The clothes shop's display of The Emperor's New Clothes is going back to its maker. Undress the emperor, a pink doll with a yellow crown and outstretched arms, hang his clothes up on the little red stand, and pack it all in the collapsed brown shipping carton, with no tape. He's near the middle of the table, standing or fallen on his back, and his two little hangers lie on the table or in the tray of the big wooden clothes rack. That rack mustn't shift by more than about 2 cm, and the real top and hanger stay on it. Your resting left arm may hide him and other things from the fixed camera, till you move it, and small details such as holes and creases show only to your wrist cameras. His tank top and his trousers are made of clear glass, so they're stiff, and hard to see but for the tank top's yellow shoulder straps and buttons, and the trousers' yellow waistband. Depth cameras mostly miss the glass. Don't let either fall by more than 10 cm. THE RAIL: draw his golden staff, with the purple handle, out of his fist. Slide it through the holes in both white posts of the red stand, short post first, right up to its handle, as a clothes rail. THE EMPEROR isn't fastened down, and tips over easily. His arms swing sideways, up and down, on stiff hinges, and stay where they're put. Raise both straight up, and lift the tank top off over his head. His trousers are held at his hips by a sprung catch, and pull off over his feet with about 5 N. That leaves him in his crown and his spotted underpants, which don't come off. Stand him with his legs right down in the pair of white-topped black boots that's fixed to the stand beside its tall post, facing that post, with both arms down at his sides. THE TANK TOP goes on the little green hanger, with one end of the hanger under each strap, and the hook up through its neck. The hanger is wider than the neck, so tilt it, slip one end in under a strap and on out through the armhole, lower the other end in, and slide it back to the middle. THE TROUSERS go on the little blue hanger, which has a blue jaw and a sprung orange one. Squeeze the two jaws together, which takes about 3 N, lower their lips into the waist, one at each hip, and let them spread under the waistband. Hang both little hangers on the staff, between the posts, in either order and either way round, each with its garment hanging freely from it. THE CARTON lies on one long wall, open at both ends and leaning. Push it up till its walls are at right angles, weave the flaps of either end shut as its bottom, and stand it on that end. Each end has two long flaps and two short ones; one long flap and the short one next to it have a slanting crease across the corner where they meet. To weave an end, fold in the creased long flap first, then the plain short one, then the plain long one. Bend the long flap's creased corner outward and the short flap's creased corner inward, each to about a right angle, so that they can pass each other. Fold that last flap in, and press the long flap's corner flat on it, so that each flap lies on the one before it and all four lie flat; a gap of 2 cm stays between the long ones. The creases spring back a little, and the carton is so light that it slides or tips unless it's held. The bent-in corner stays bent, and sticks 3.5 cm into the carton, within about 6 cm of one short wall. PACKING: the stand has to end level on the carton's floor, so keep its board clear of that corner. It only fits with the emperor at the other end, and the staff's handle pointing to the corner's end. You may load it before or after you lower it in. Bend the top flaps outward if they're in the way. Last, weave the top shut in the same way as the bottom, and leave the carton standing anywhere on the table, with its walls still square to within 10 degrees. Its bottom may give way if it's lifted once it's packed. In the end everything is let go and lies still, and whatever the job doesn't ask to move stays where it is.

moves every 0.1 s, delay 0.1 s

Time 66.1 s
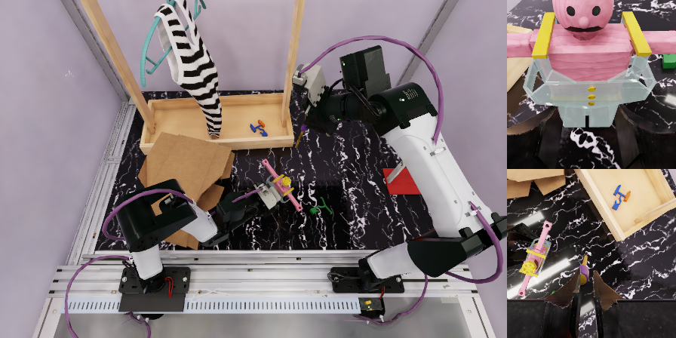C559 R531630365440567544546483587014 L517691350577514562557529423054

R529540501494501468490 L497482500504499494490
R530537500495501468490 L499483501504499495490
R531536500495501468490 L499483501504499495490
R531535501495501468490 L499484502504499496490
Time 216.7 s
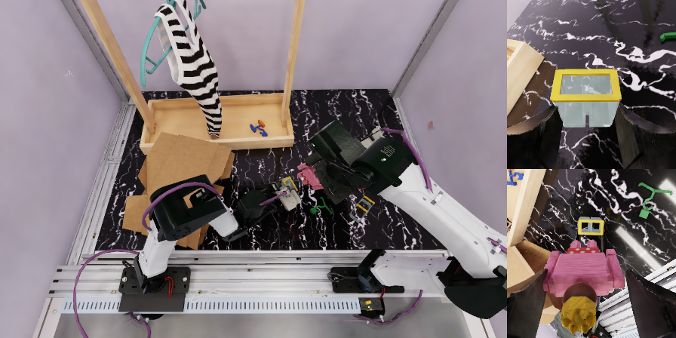C559 R542651342503583556557545431081 L528698358575515565552547429054

R503493496 L520451498509504485490
R502493496 L519453498508504486490
R502493496 L517456497508504487490
R502493496 L516458497507504488490
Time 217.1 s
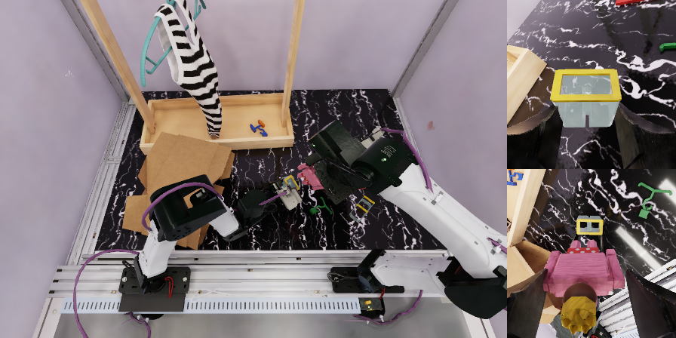C559 R542651342503583556557545431081 L529696358576512564553547429054

R502494496 L515458498507503488490
R502494496 L515459498507503488490
R502494497 L515459498507503488490
R501494497 L515459498507503488490
R501494497 L515459498507503488490
R501495497 L515459498507503488490
R501495497 L515459498507503488490
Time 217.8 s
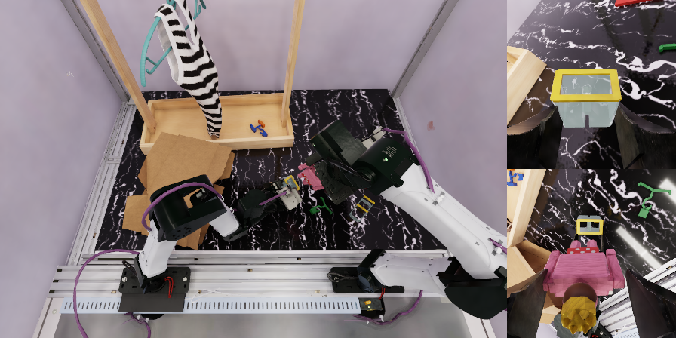C559 R542651342503583556556545431081 L529696358576512564553547429054

R501495497 L514461498507503489490
R501495497 L510468498505502491490
R501495497 L505479499504501495490
R501495497 L501491500
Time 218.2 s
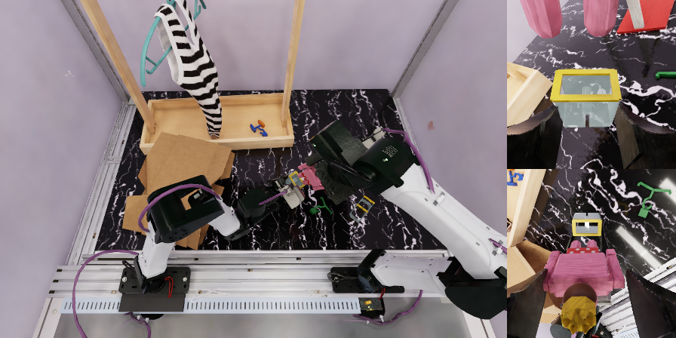C559 R542651342503583556556545430081 L533687358578502563555545430054

R501496498 L500496500
R501498499 L500497500
L500497500
L500497500
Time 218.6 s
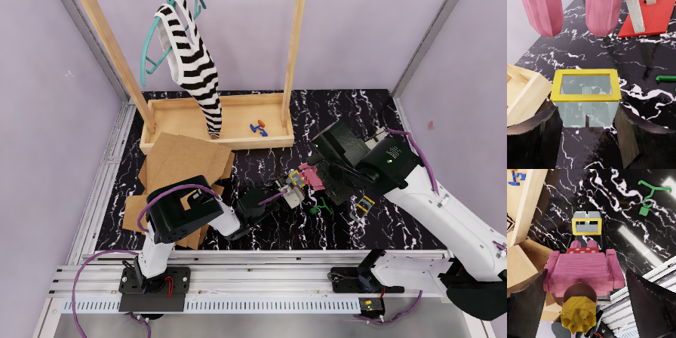C559 R542649341502583556555546430081 L533687358578501563556545430054

L500497500
L500497500
L500497500
L500497500
L500497500
L500497500
L500497500
R506502495499501499490 L500498500
R512504490498502499490
R524508483496504498490
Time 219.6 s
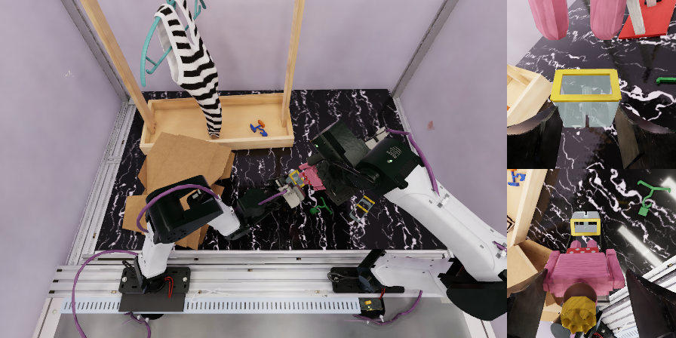C559 R543649341503583556555546430081 L533686358578500563556545430054

R534513477494506497490
R540520474492507496490
R545525477489508495490
R545528480488507495490
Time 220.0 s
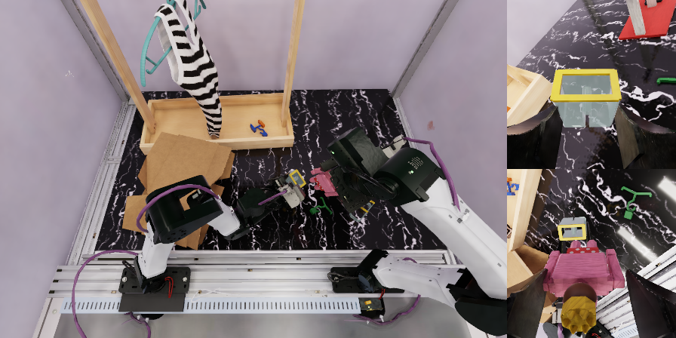C559 R552649336506583555551545427081 L533686358578500563556546431054

R545528483486506495490
R531525484487501496490
R529524487487500496490
R530526490487499497490
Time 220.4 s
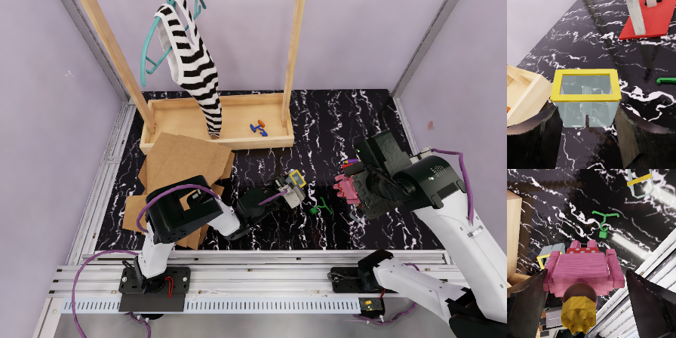C559 R566653333516586549542539418081 L533686358578500563556546431054

R537528492486501497490
R527524494488499498490
R523521500489496499490
R524522506490496500490
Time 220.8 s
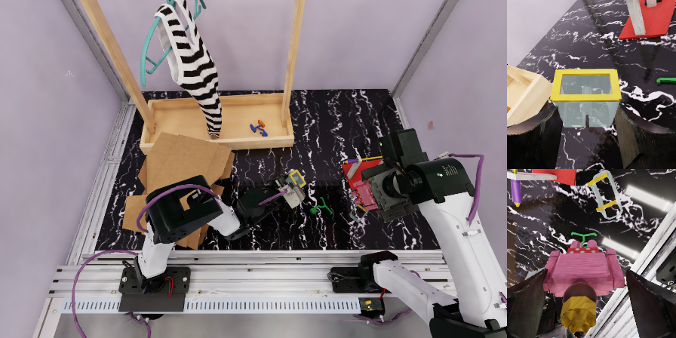C559 R578658332523589539535530411081 L533686358578500563556546431054

R533525510489499500490
R524522509491498500490
R521522514491496500490
R523521518492496501490
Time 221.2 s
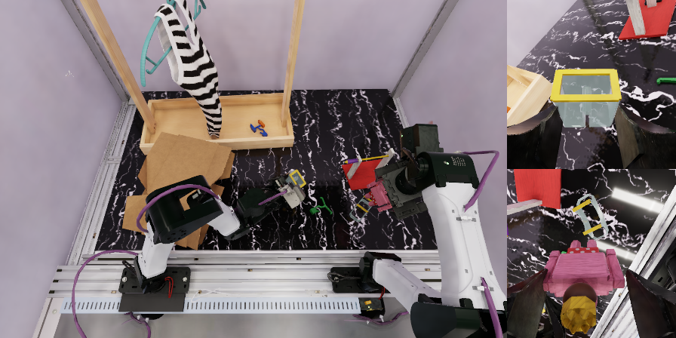C559 R589662333528592529531520407081 L533686358578500563556546431054

R531522521492500501490
R525518518494499501490
R523516522496498500490
R525512526497499500490
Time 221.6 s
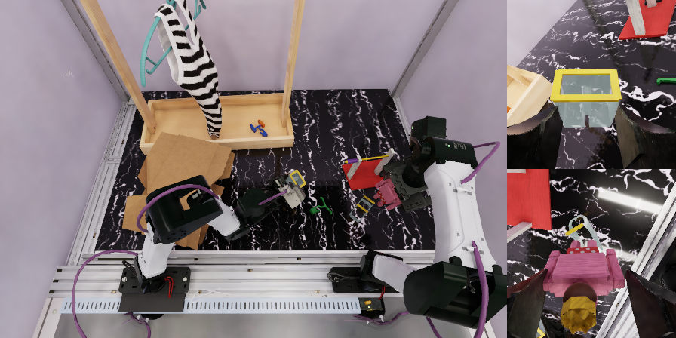C559 R597667337530594520527512404081 L533686358578500563556546431054

R532512531496501499490
R527510527497501499490
R527511528497501499490
R528510528497501498490
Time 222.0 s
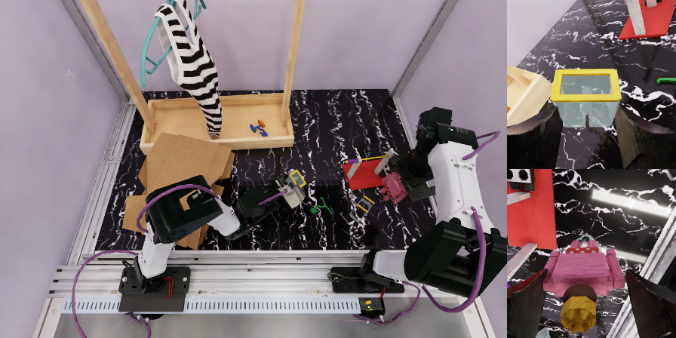C559 R606671345530594513524506403081 L533686358578500563556546431054

R534510533496503498490
R527511526497502498490
R524511527497501498490
R522509529497501498490
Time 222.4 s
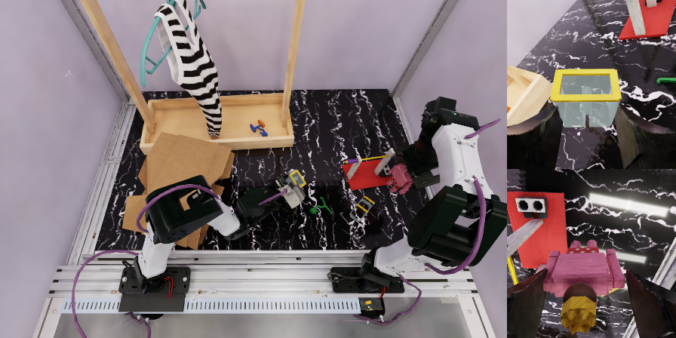C559 R614674354532594508520502402081 L533686358578500563556546431054

R526508537496502498490
R521510527496502499490
R511511523496502500490
R503509519497501500490
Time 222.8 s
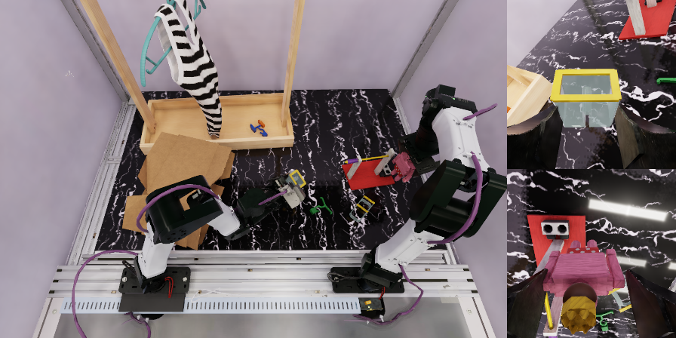C559 R620676365535594506519500402081 L533686358578500563556546431054

R501505523
R498508521
R494511515497500502490
R493511510496501502490
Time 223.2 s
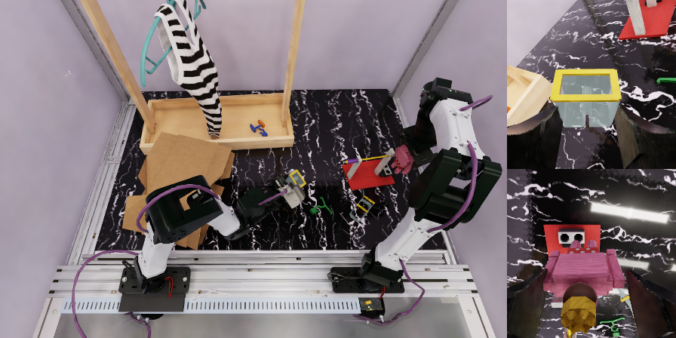C559 R622676372536593507518500402081 L533686358578500563556546431054

R494510508496501502490
R494509506497501501490
R495508505497500501490
R495507501497500501490
